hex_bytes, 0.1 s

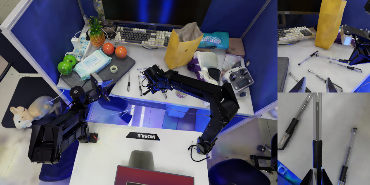R 93 812 472, -14 90 41, 80 -14 58, 10. L -129 724 447, 78 2 62, 62 -13 -77, 24. Camera 894, 1 88 47, 100 -1 0

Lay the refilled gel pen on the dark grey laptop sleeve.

82781F7C681D838720FFF7FF81A85A7417FE821B9C
